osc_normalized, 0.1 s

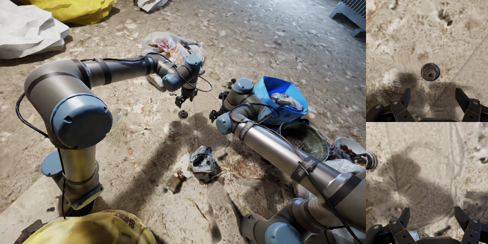R 476 -161 131, 0 0 -100, 26 -97 0, 87. L 529 70 133, 0 0 -100, 82 -57 0, 87. Camera 1 0 850, 49 6 -87, 29 -95 10

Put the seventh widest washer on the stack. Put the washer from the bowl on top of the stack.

done
